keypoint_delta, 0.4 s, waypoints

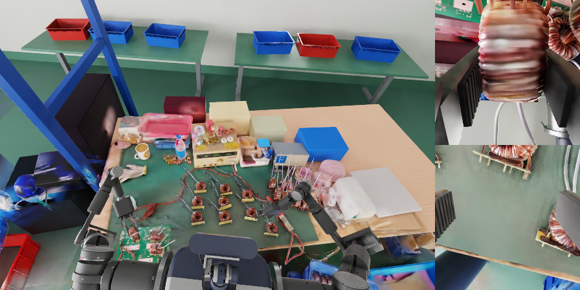R 279 1207 519, -30 95 10, 94 28 18, 73. L -415 1212 423, 37 58 -72, 88 3 47, 36. Camera 1329, 2 75 66, 100 -3 0

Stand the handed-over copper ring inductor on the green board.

R533538501554535498572489442 L526534434467499483531501518
